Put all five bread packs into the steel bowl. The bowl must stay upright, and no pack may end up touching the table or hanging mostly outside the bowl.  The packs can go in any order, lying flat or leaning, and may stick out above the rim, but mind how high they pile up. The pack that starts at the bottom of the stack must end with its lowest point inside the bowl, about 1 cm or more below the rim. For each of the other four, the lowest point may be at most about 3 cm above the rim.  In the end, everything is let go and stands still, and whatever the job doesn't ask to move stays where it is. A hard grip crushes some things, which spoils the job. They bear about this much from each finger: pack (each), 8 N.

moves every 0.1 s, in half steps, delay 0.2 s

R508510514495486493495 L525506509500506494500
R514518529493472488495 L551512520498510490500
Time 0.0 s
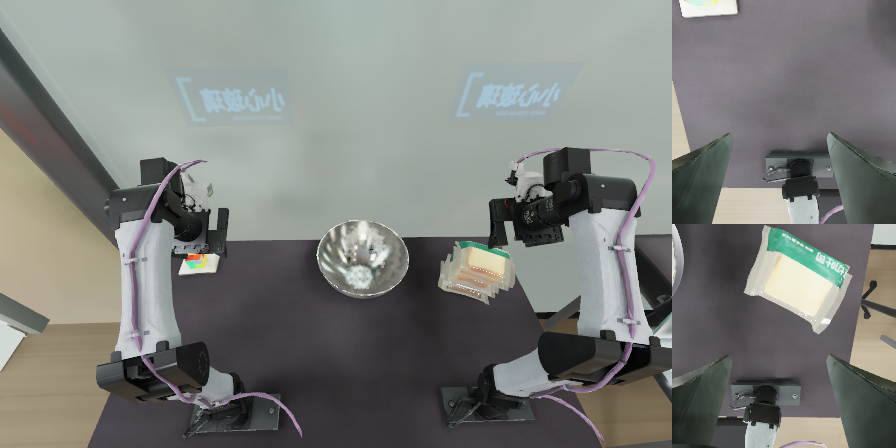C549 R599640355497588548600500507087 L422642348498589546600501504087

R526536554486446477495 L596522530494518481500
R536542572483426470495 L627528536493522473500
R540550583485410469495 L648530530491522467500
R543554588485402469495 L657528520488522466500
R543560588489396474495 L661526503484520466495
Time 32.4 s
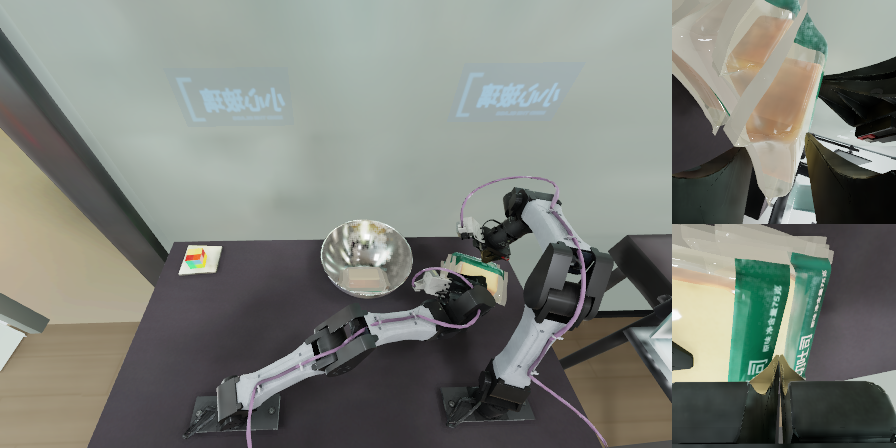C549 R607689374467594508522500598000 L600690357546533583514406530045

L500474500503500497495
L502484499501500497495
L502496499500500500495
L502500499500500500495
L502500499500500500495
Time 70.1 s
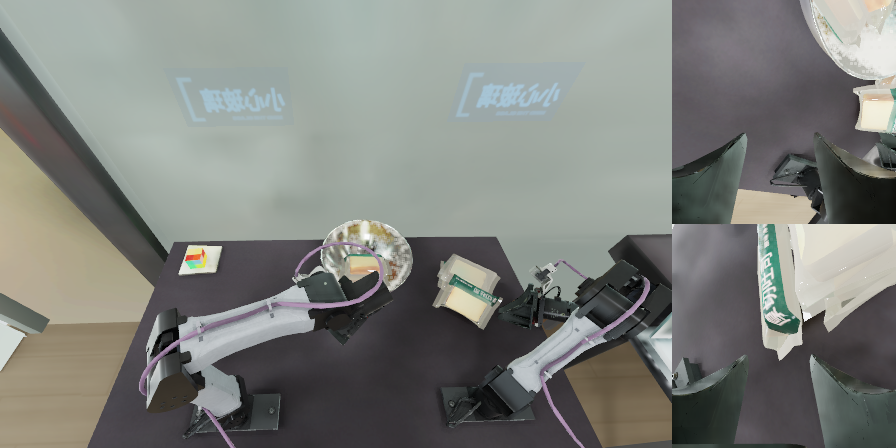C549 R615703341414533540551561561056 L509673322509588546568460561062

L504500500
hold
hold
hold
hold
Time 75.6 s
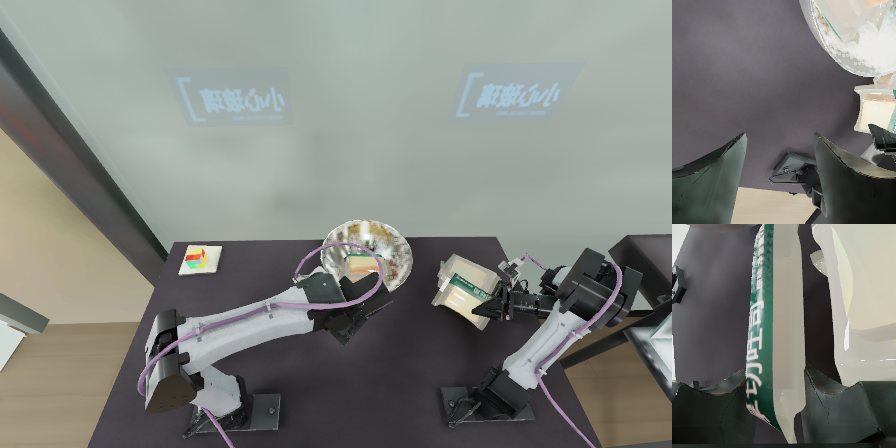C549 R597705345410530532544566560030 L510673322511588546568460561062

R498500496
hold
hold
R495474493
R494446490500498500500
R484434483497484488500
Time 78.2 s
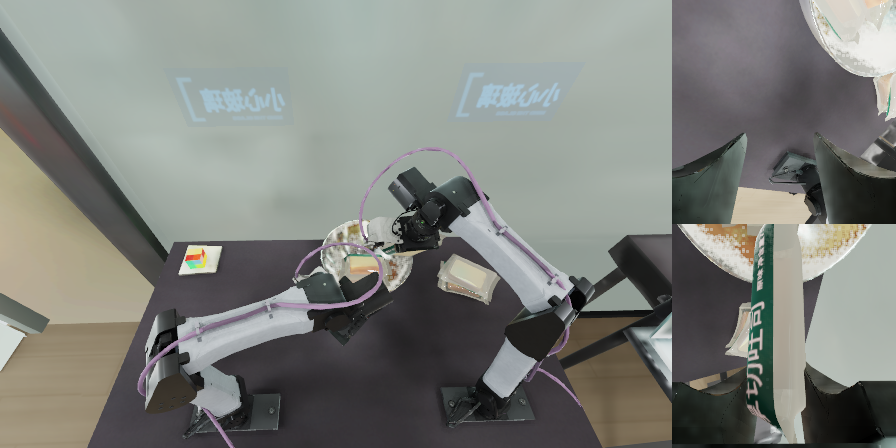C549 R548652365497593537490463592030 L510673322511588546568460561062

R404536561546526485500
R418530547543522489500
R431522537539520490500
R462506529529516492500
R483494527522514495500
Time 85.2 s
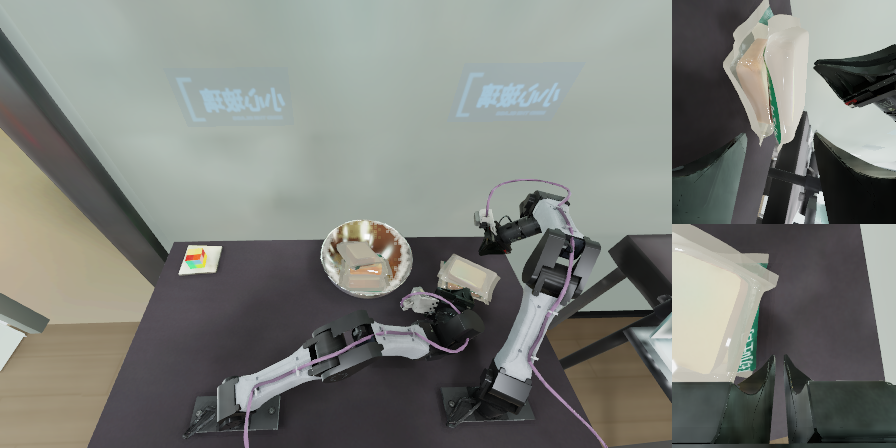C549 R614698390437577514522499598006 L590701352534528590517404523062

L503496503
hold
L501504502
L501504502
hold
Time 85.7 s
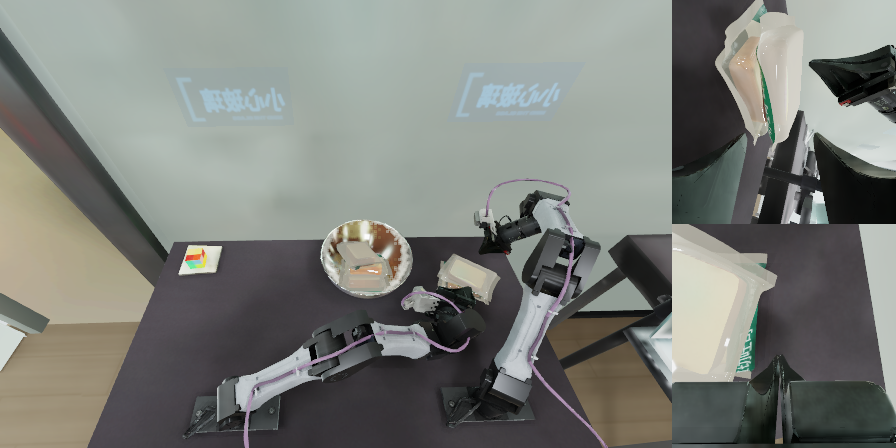C549 R614698390437577515522499598000 L591699353534527590516404523062

hold
hold
hold
L504510509
L505518517
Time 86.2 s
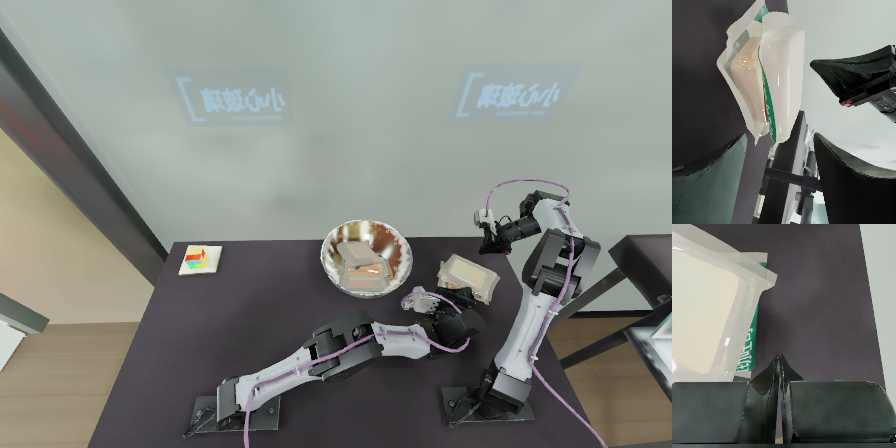C549 R614699390438577514522499598000 L591700353534527590516404523062

L505528522501502502500
L505532524500504504500
L510522524500506504500
L516508524500506504500
R495520493 L520500522502504504500
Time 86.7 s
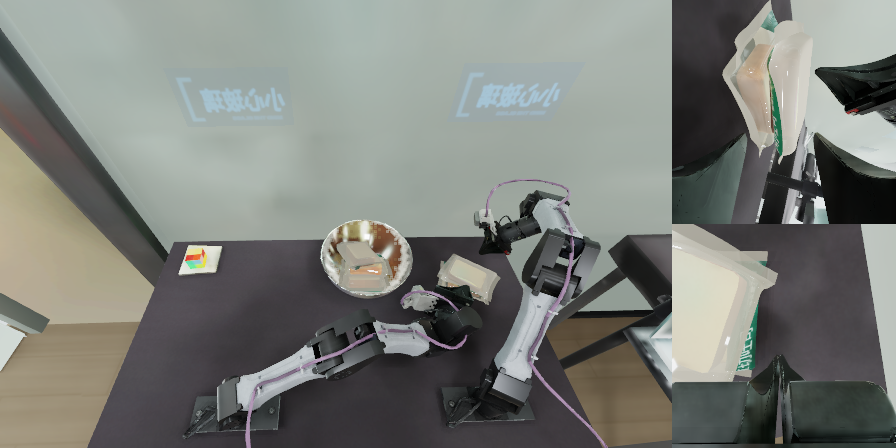C549 R614699390438577514522500598000 L592704356534527590514404523062

R490542487 L519500520500504504500
R482544473 L511506511500504506500
R477526466 L503512503499504509500
R478500468 L500512500499504509500
R479478470 L501508497500504506500
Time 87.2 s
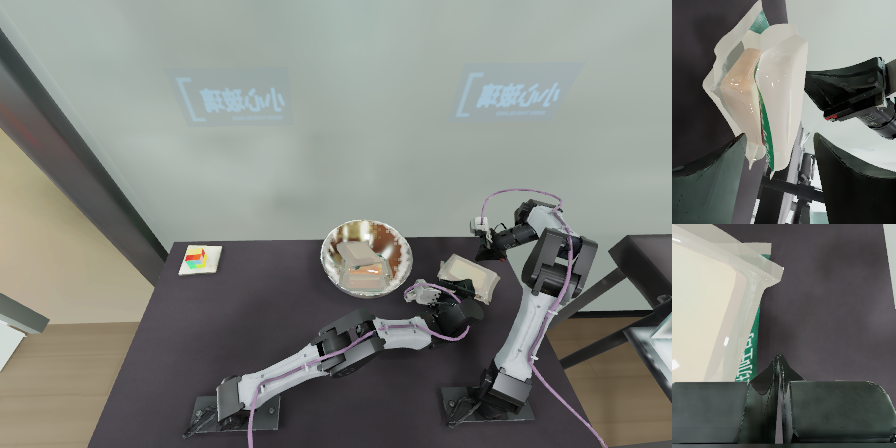C549 R613707388437577513522502598000 L595703361535526590513403523062

R480470472506500500500 L501508497500504506500
R480472472506500500500 L499510498500504506500
R479478470 L499508498500502506500
R479480470 L497508499
R483482479 L498506501
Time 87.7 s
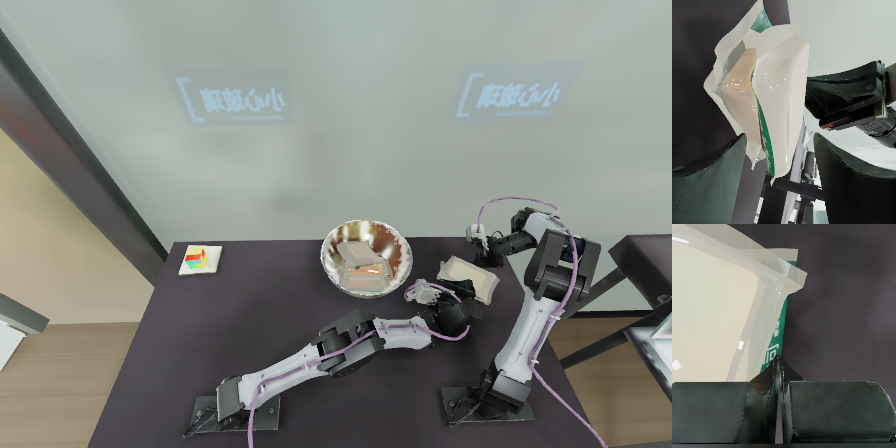C549 R609709382438577513522501598000 L595703361536527590515404523062

R488482486 L498506501
R489484489 L498504501
R491484489 L498504501
R492484490 L498504501
R492484490
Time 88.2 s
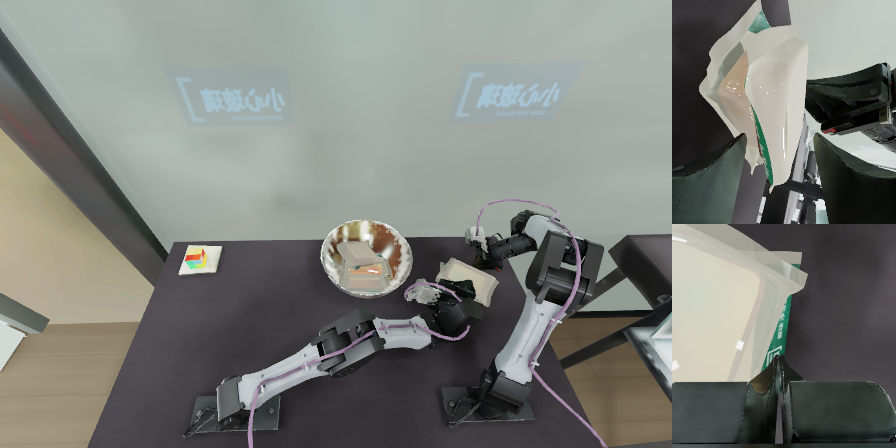C549 R608708381438577514522500598000 L595703361536527589516404522062

R493486492
R494490496
R496494500
R497496499
R498496501
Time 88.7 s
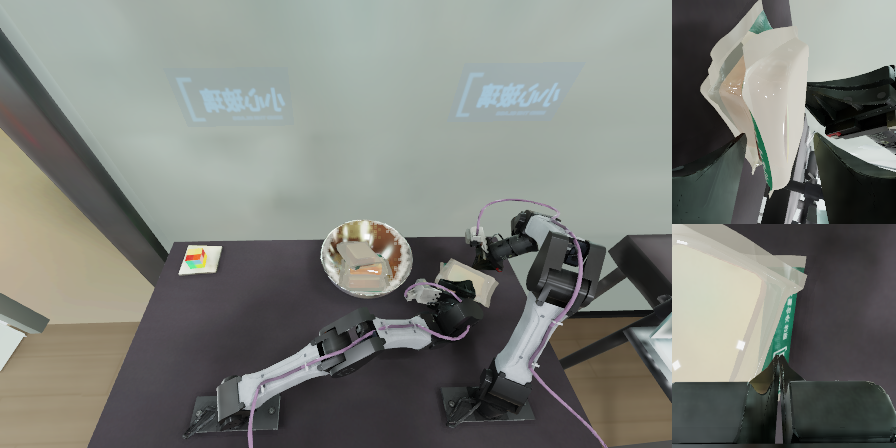C549 R608707380438577514522500598000 L595704361536527589516404522062

hold
hold
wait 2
R494498492
R485498480
R480500472
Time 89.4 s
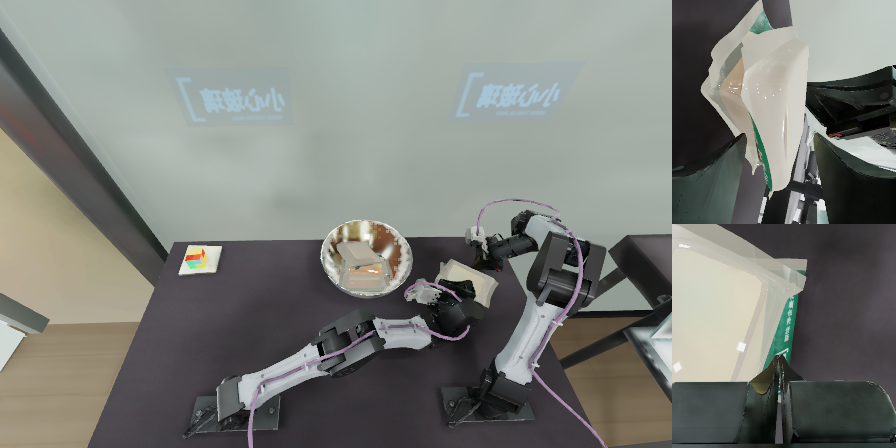C549 R607706379437577514522500598000 L595704361536527589516404522062

R480504473
R489506483
R494506492
R499508498 L497498499
R500506500 L497496497
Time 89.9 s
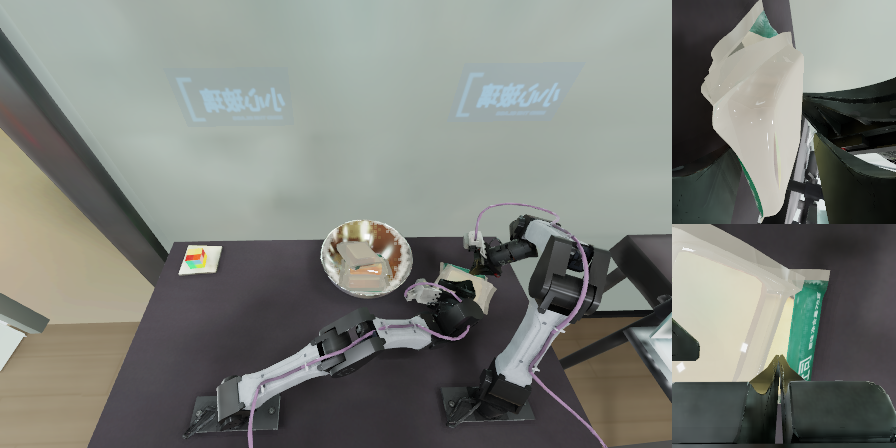C549 R604705374437577514521500598000 L595704361536527589516404522062

R500506500 L495496493500500500495
R500506500 L494496492500500500495
R500506500 L492496490500500500495
L492492490500500500495
L494490490500500500495
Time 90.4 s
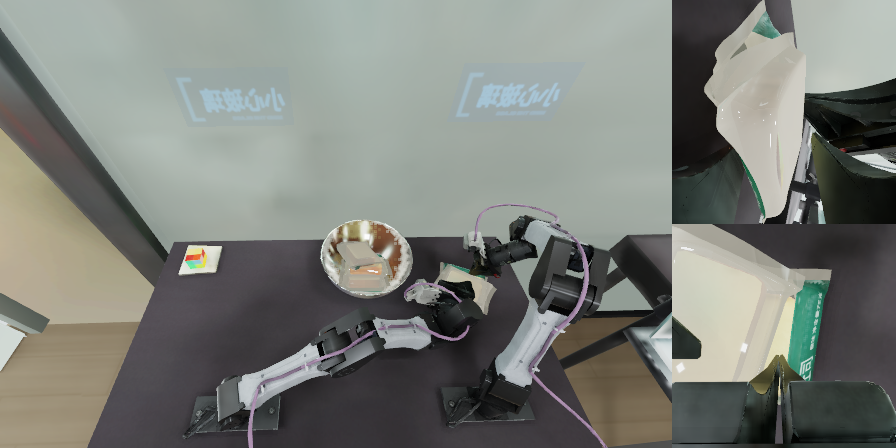C549 R604706374437577514522500598000 L595704361536527589517404523057

L494486490499500498495
L496482491501500497495
L496480491501500497495
L498476490501500497495
L499474492501500497495
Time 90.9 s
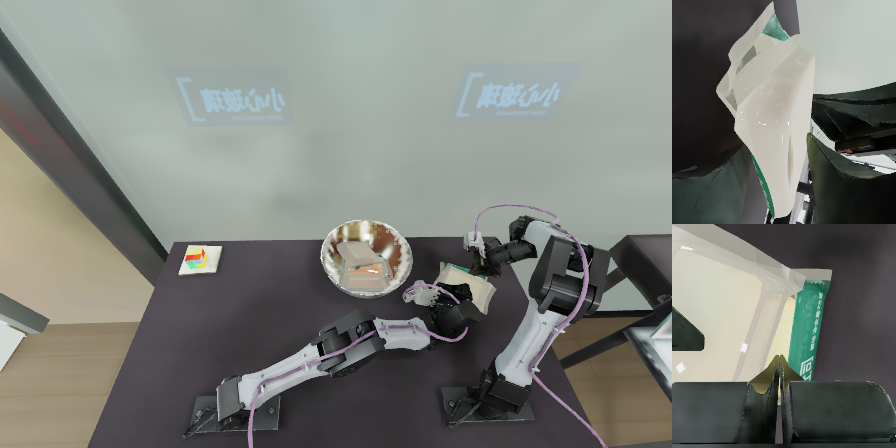C549 R604706374437577514522500598000 L594706360535528589518404523048

L500474494500500496495
L501474497500500496495
L502476499500498496495
L502478499500498496495
L503480501502498495495
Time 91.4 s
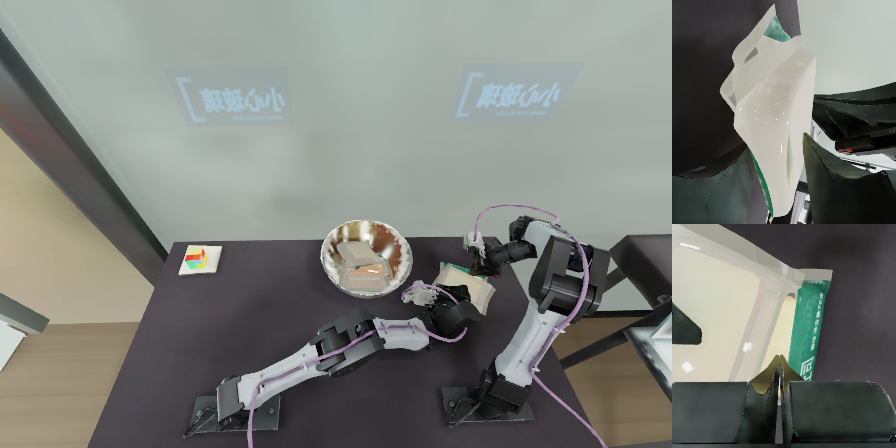C549 R604706374437577514522500598000 L593706360535529589519405523041

L503482501502500495495
L504484500500500496495
L504484500501500497495
L504486500501500497495
L504488500501500497495
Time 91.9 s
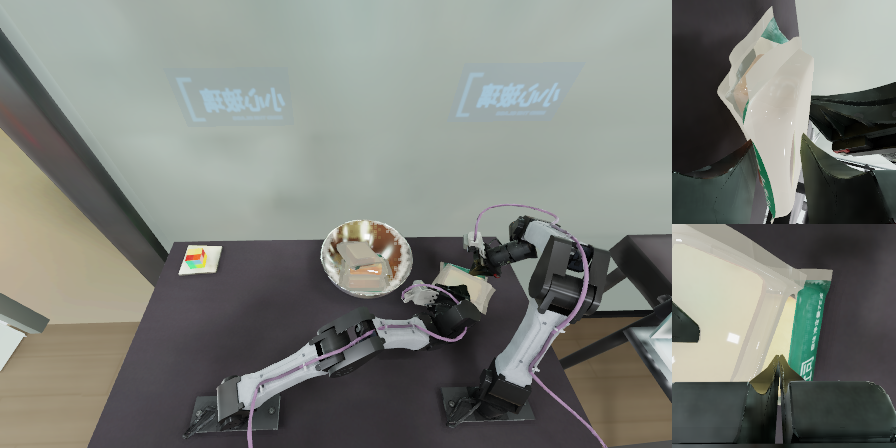C549 R604706374437577514522500598000 L593705360535528589518404523035

L504488500501500497495
L504490500501500497508
L504490500
L504490500
L503490501
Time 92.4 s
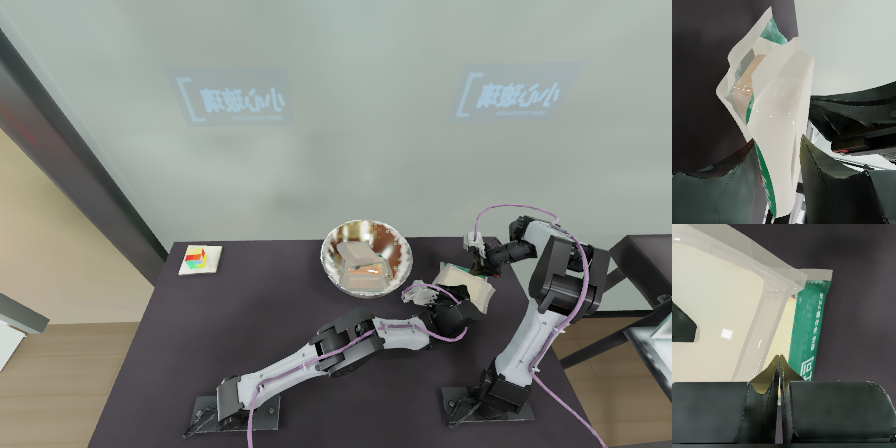C549 R604706374437577514522500598000 L593705360535528589518404523034

L503492501
L502494499
L502494499
L502496499
L502496499
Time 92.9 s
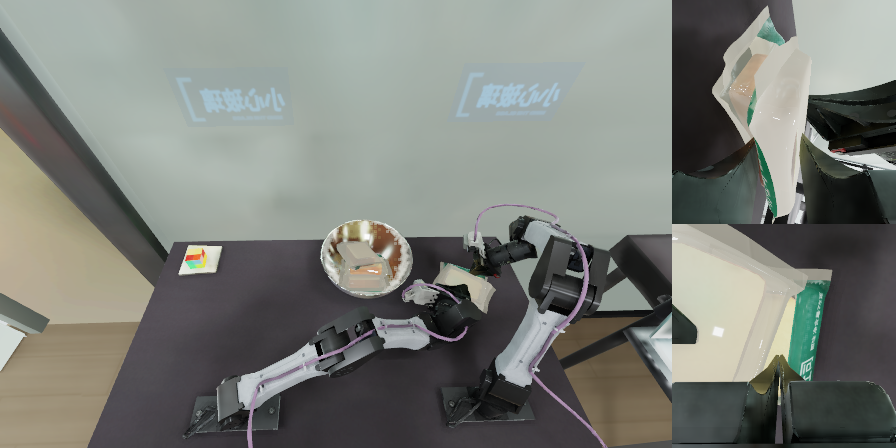C549 R604706374437577514522500598000 L593704360535528590517404523034

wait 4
R511490515 L501478491
R520478533 L501456482
R530478552501494493500 L492428475502500506500
R537482563504488488500 L485412469503502514500
R532502562502476480500 L456406471509502533508
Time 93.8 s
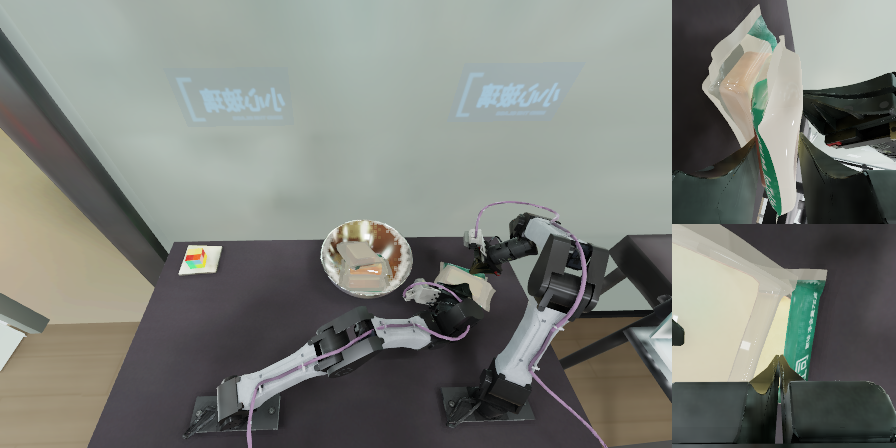C549 R605704376437577513522502598000 L594700359535528590518404523033

R526518563503466475500 L428414471514502555500
R517528558504460472500 L403430475516502571500
R517530551504460472500 L394440474518502577500
R517520532504470479500 L388454475517504577500
R517508519505482485500 L383464472516506580500
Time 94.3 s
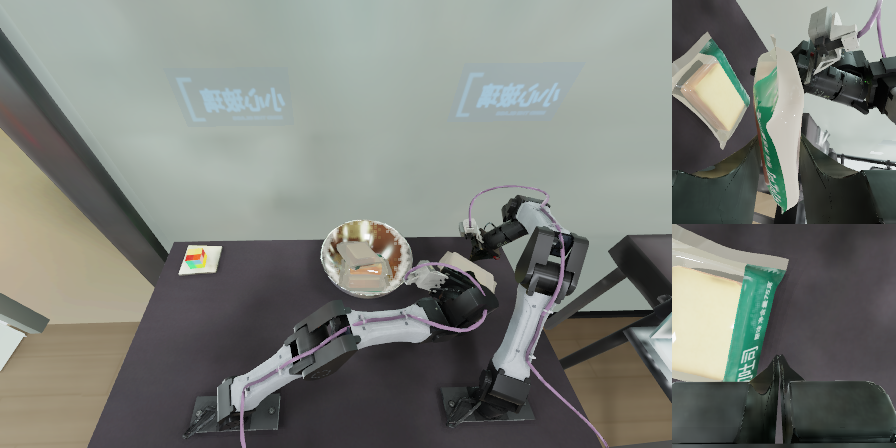C549 R608706388444583503507501600000 L583672353530528591537409516032

R515500509503490492500 L378474481510506576500
R512496508504494494500 L373478490505506571500
R509498507503496497500 L373496517487504547500
R509498505 L373512543469500526500
R507498506 L396538573448490493500
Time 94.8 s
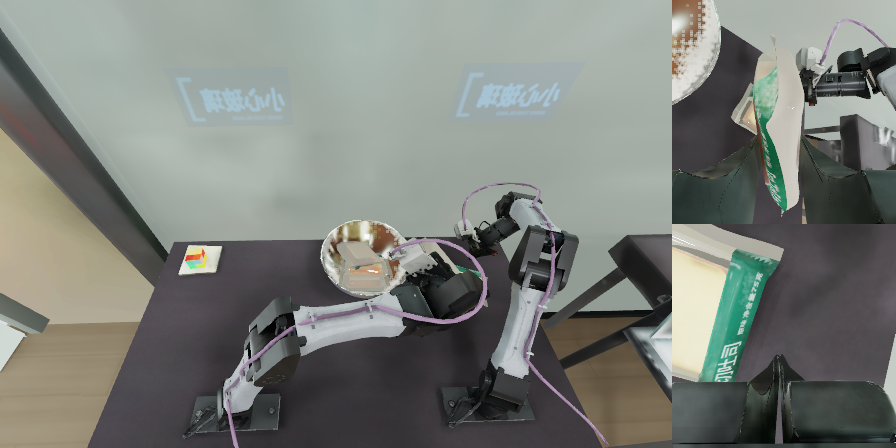C549 R609708391449586499498500600000 L560654348522532592571430508032

R505500502 L424560583432484465500
L455568575424476442500
L470560564423472428500
L467560568430468425500
L461568574436466429500
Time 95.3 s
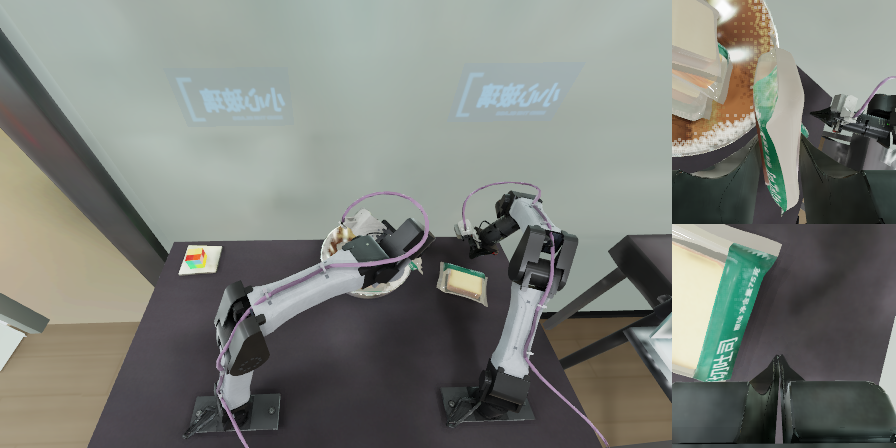C549 R610708391450587499496499600000 L536654364515558580561431539032

L452580574452470442500
L447596567464476454500
L454600545473484472500
L460592529482490482500
L478570509485496491500
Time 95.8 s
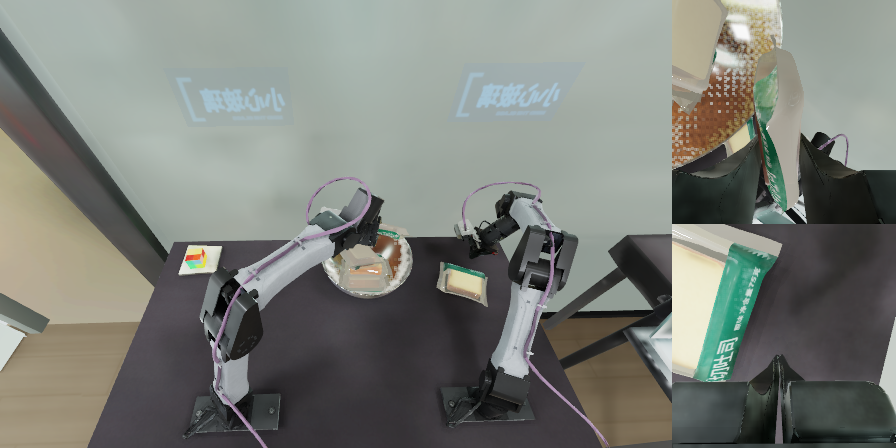C549 R610708391450587499496499600000 L525658382524567570519426564032

L488554496486500497500
L494544492487502499500
L495542493487502501500
L495544493487502501500
L493546494487502501500
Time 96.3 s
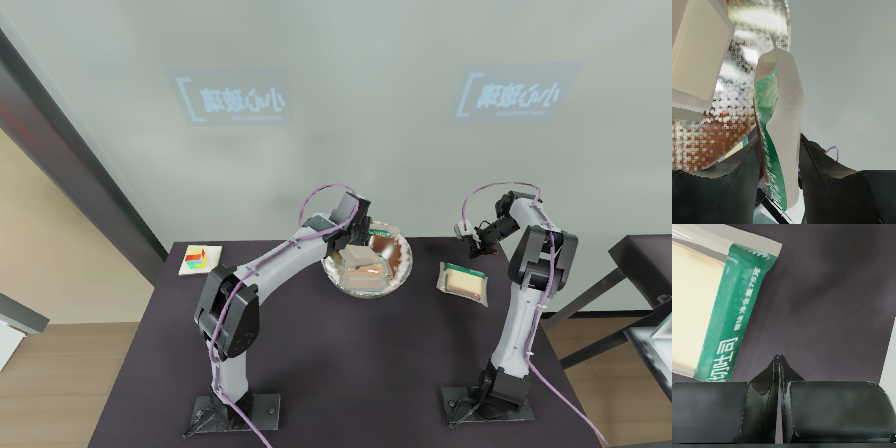C549 R610708391450587499496499600000 L521664386526567570510426567032

L494542496490502502500
L497530499492500501500
L502518499
L503514501
L501514502
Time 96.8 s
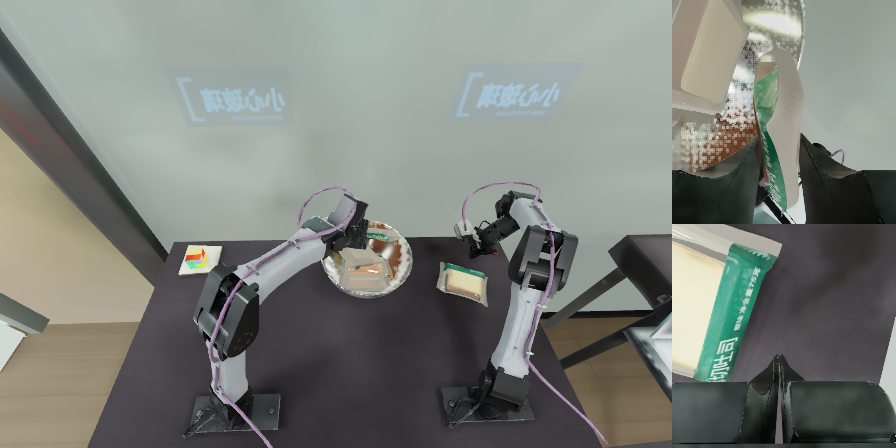C549 R610708391450587499496499600000 L520668385527570567511429570032

L501514502
L501514502
L501514502
L501512502
L501510502
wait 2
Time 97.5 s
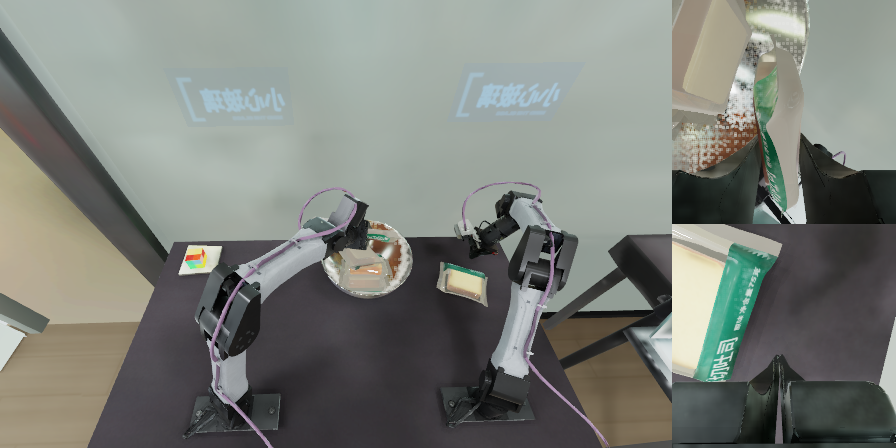C549 R610708391450587499496499600000 L520669385527570566511430571032

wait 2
L488514503
L477530507
L472552511
L476556514
L493550514
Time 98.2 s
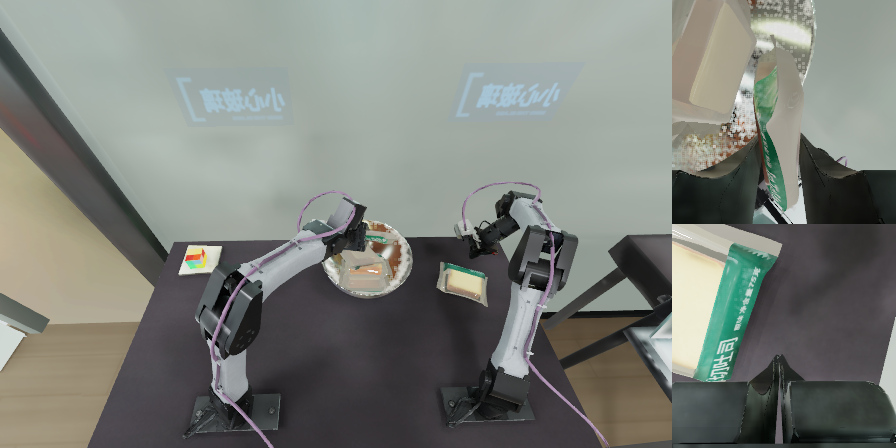C549 R610708391450587499496499600000 L518673386526571566509430571032

L505548511501506502500
L506536504500506504520
L503522497500506504520
L501506497501506502512
L501504497
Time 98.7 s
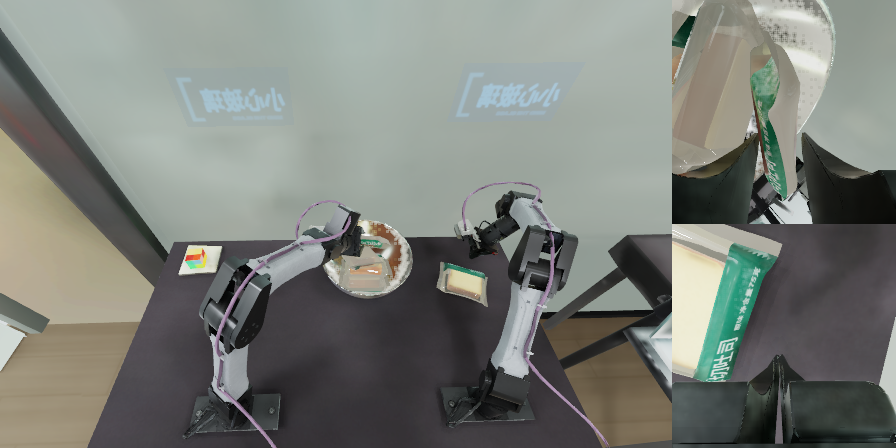C549 R610708391450587499496499600000 L517682390526570566508430571045

L500504496
L498506496
L498504496
hold
hold
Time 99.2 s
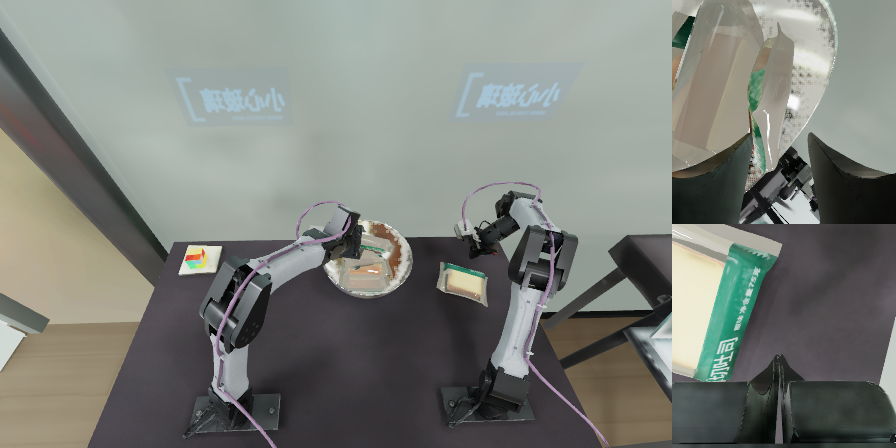C549 R610708391450587499496499600000 L517682389526570566510430571051

hold
hold
L489480485
L476466469
L481436449
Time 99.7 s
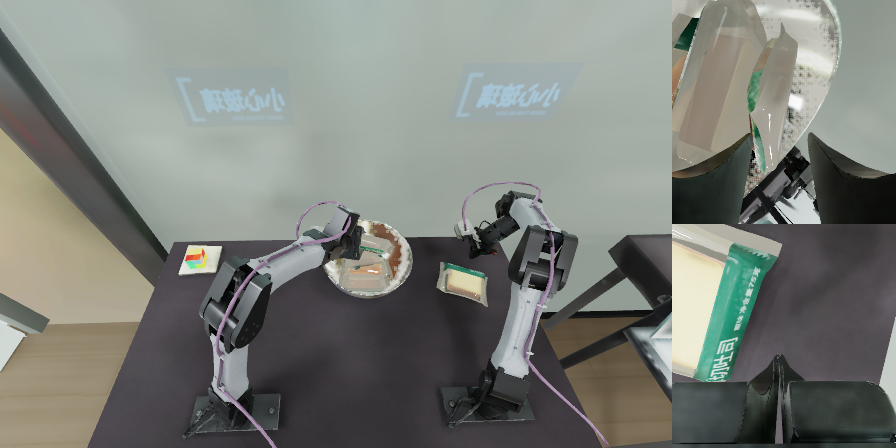C549 R610708391450587499496499600000 L517683389527571565511430571051

L491402441
L540394455512504493500
L584406468516506491500
L627428487521514487500
L642446502524518486500
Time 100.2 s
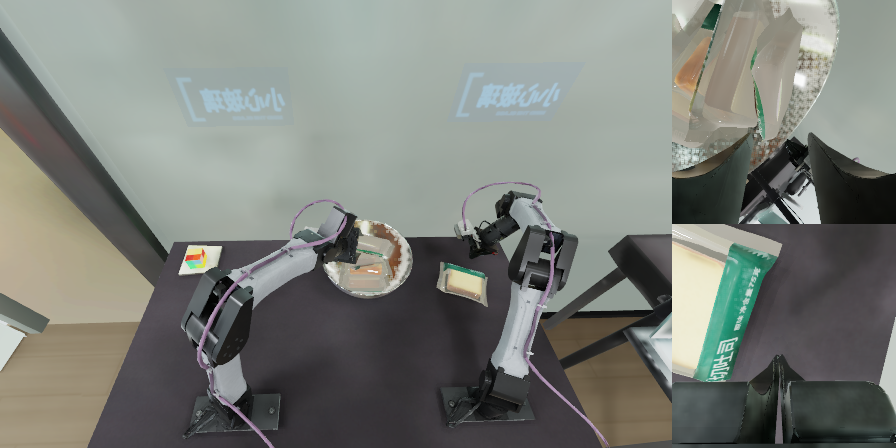C549 R610708391450587499496499600000 L516675380528571564514431571051

L645472505524522486500
L646482497526526489500
L645468479532530493500
L646454466536532498500
L639440449542534507500
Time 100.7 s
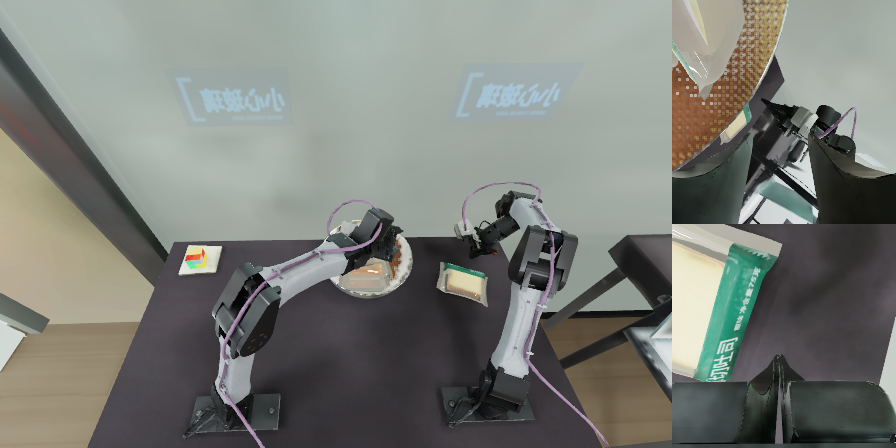C549 R610708391450587499496499600000 L544668379546557569516419556051

L631432440547532513500
L621436431549526519505
L616444424548520521505
L606492426533504517500
L597536430515492511500
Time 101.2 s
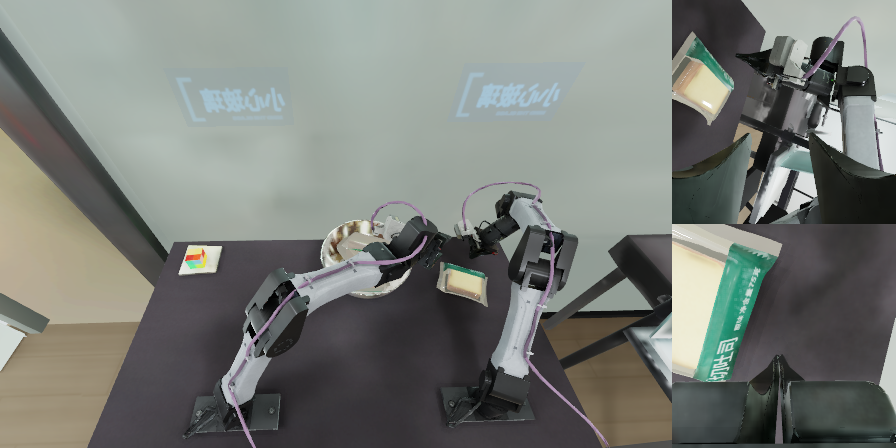C549 R610708391450587499496499600000 L572659367561541568530409529054

L578590447496474502500
L561614460484464493500
L545620468480456482500
L539610469479452474500
L530590479484456472500
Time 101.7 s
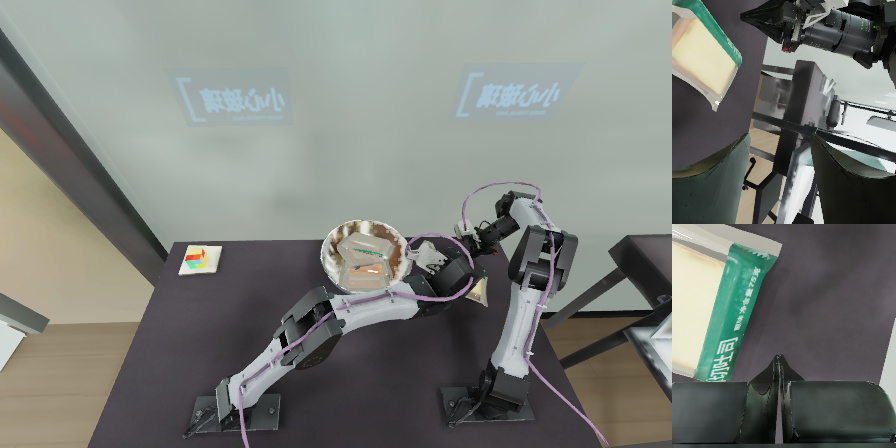C549 R610708391450587499496499600000 L590674352556543571536410525056

L524576490489462474500
L515562509495472478500
L509554522499478481500
L504548524501486487500
L500556522500490494500
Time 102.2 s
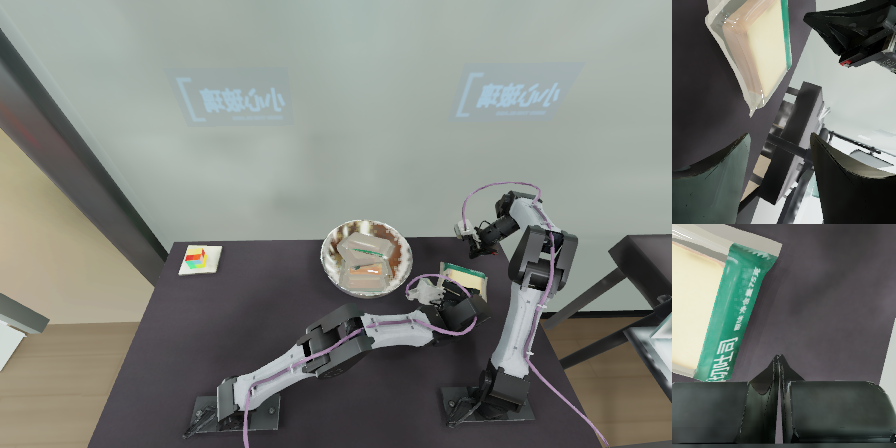C549 R610708391450587499496499600000 L595696349546544577521410539056

L495546515499492498500
L492536512498492501500
L493522509498492501500
L494514507500494500500
L495514504500494500500
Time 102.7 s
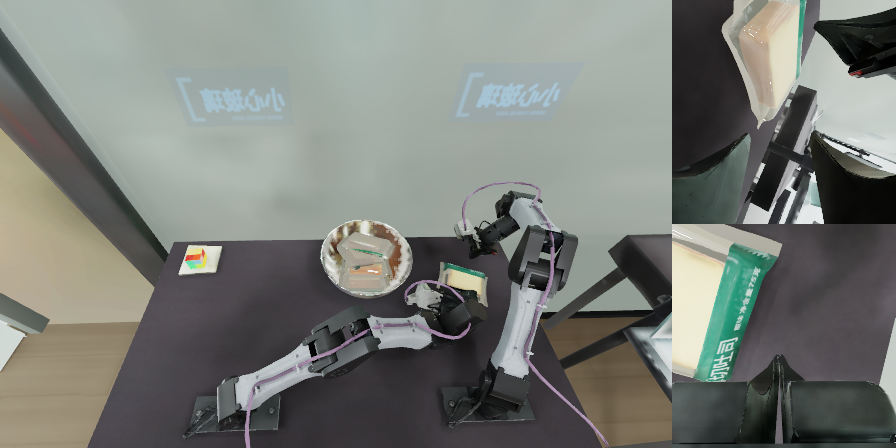C549 R610708391450587499496499600000 L596702351546542578517409539056

L495516504500494500500
L495514504
L497512503
hold
hold
L502494499
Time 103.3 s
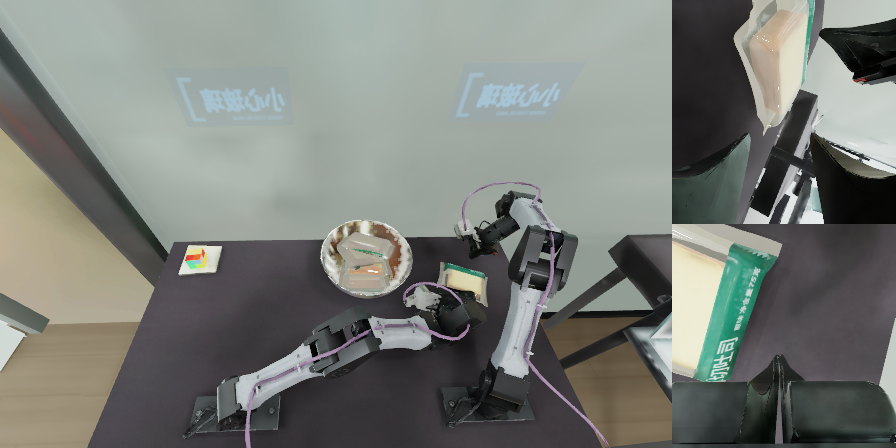C549 R610708391450587499496499600000 L595705351544543579516410540056

L502494499
L502496499
L502496499
L502496499
L502496499
L502496499
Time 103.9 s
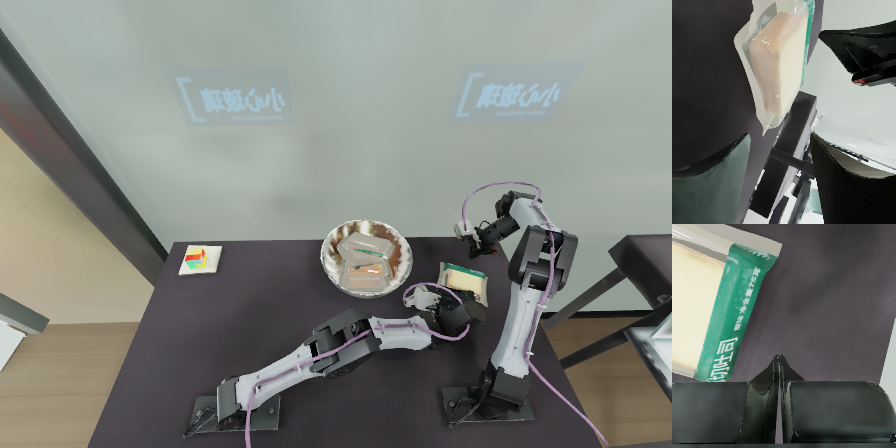C549 R610708391450587499496499600000 L595704352543542580516410540056

L502496499
L511508515501498502500
L517520530
R495520489 L519530540
R491538478 L511538547
R487542462 L505524534
R487522458 L504508516
R490494465 L509494501
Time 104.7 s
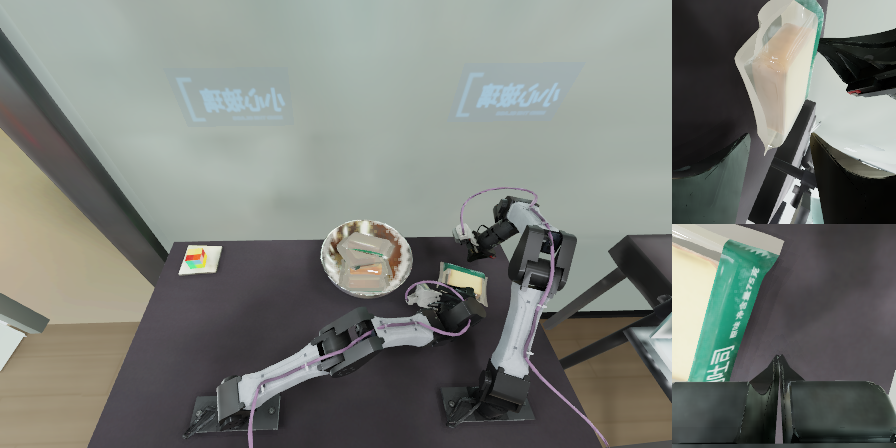C549 R609714390450586498496500600000 L598709357542542581514409540056

R489492461 L511490495
R488492460 L508494494
R488492460 L508498493
R488492460 L507500495
R488492460 L507498495
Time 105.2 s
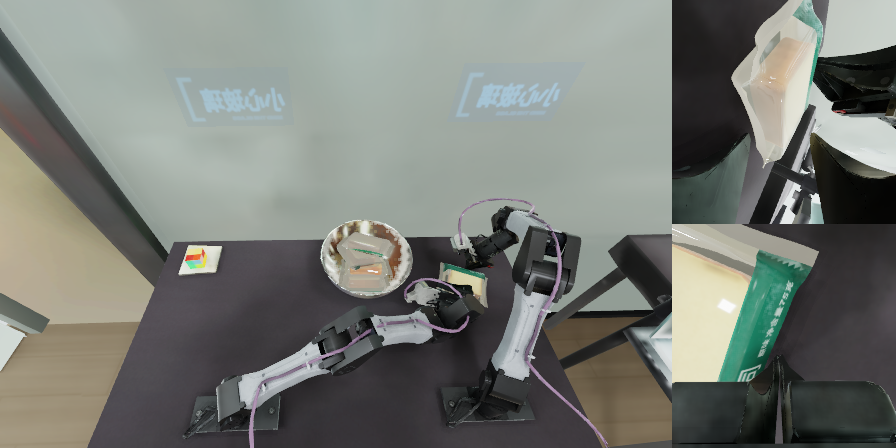C549 R607716384449586499496499600000 L598710359541542581514409540056

R490492465 L504496498
R493492473 L500494504
R494492479 L497492510
R494492481 L496492510
R494492481 L496492510
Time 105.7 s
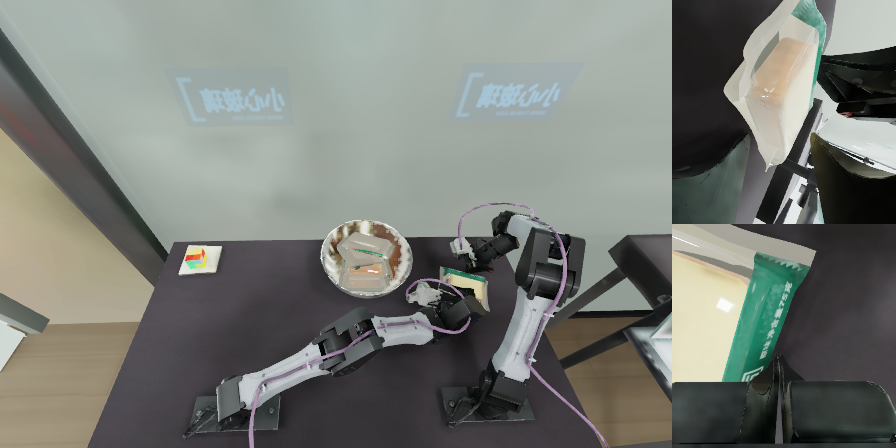C549 R606716381450586500496498600000 L599711357543543579517410540056

R494492481 L496492510
R496494484 L496492510
R497496486 L494492511
R498500490 L494492511502494499500
R498502490 L494492511
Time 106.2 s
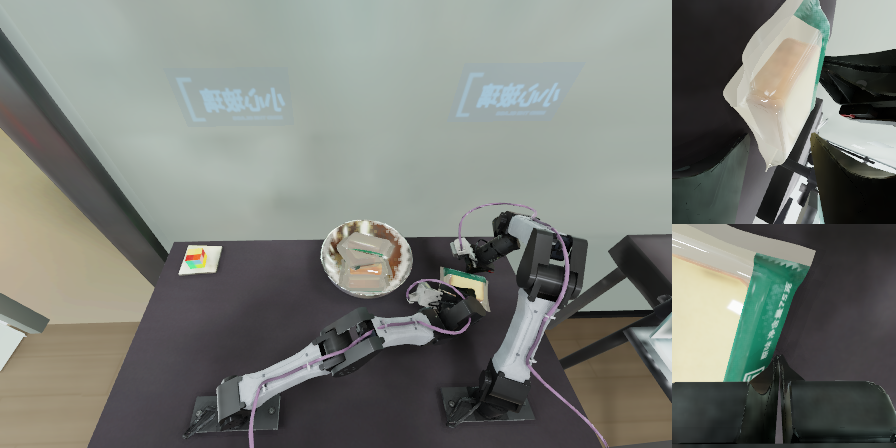C549 R606715380450587501496497600000 L599711357544543579517410540056

R499502492 L494492511
R500502494 L496492510
R500502496 L496492510
R502502506 L497496508
R504498516506498498500 L504512488
